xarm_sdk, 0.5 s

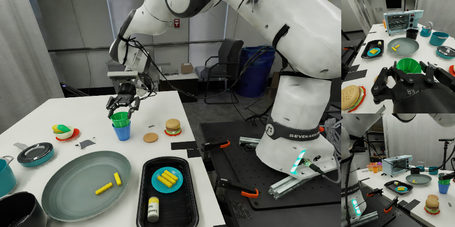R 544 -231 113, 19 86 -47, 97 -23 -3, 78. Camera 365 380 449, -5 -88 -48, -100 8 -4
arm.set_servo_cartesian([544.3, -231.4, 112.9, -176.1, -62.2, 73.3])
arm.set_gripper_position(760)

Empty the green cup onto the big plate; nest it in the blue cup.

arm.set_servo_cartesian([549.3, -232.8, 98.1, -179.9, -62.0, 76.2])
arm.set_gripper_position(643)
